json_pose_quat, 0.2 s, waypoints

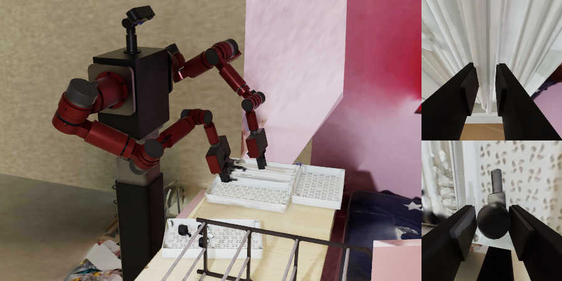R 400 -2 56, 22 23 -95, 5 -97 -23, 36. L 510 174 47, 25 0 -97, 1 100 0, 19. Camera 938 -1681 851, -32 88 -34, 94 34 0
{"right": {"position": [0.400, -0.002, 0.056], "rotation": [0.117, -0.987, -0.011, -0.114], "gripper": 0.036}, "left": {"position": [0.510, 0.174, 0.047], "rotation": [0.128, 0.005, 0.992, 0.002], "gripper": 0.019}}

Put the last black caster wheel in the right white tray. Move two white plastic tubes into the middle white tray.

{"right": {"position": [0.400, -0.002, 0.070], "rotation": [0.118, -0.986, -0.011, -0.115], "gripper": 0.031}, "left": {"position": [0.511, 0.174, 0.062], "rotation": [0.129, 0.000, 0.992, 0.002], "gripper": 0.013}}
